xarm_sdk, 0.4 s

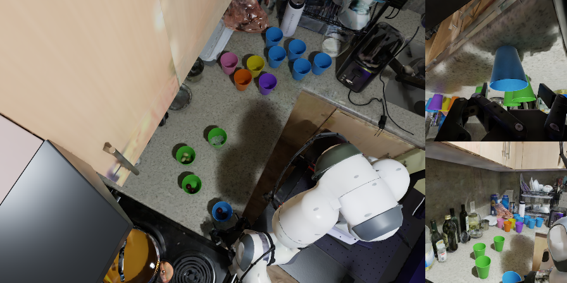R 299 292 100, 60 -34 -73, 50 87 0, 87. Camera 285 389 1424, 17 -22 -96, -79 -61 0
arm.set_servo_cartesian([298.7, 291.5, 100.1, 179.7, 43.2, 150.0])
arm.set_gripper_position(844)

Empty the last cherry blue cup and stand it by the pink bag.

arm.set_servo_cartesian([319.5, 282.6, 59.2, 180.0, 43.0, 149.8])
arm.set_gripper_position(850)
